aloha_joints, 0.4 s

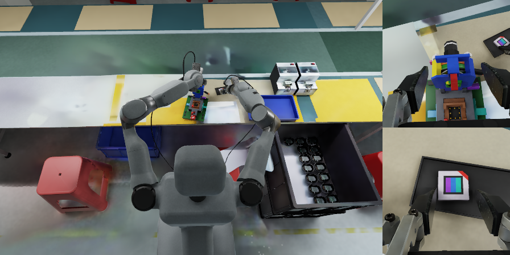R joints -144 -67 67 44 123 -23 -14, 812 -232 17, 57 21 -80, 35 -94 1, 47. L joints 131 79 -100 -67 -149 32 -46, 728 -38 220, 59 -12 -80, -22 -98 -1, 60. Camera -160 26 1257, 47 -1 -88, -2 -100 0
[2.283, 1.379, -1.741, -1.177, -2.597, 0.566, -0.807, 0.60, -2.518, -1.171, 1.173, 0.765, 2.144, -0.405, -0.239, 0.47]

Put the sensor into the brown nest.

[2.283, 1.379, -1.741, -1.177, -2.597, 0.566, -0.807, 0.60, -2.532, -1.202, 1.132, 0.725, 2.187, -0.393, -0.261, 0.46]
